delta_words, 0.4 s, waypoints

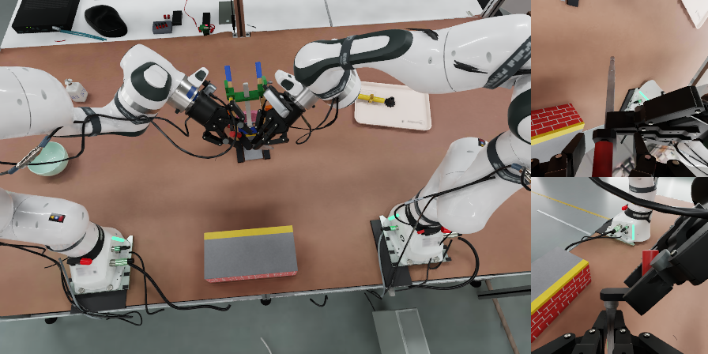R -37 782 470, -66 62 -43, -59 -7 81, 11. L -75 755 474, 74 61 -28, 67 -62 41, 53. Camera 1050, -1 91 42, 100 1 0

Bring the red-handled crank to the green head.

R tipaway 0 close 11 L left 2 near 1 tipaway 0 close 4
